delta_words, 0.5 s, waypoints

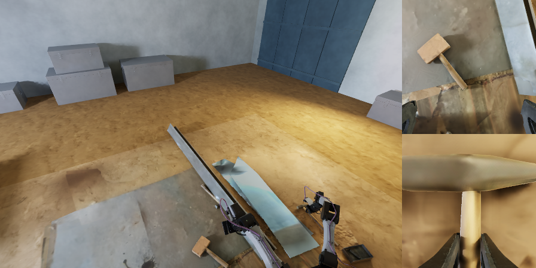R 936 1520 1042, -14 95 27, 95 5 31, 18. L 186 1093 651, -11 89 45, 96 -1 26, 90. Camera 1552, 0 56 83, 100 0 0

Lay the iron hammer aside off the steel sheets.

R right 3 up 5 away 17 tipaway 4 tipright 1 close 18
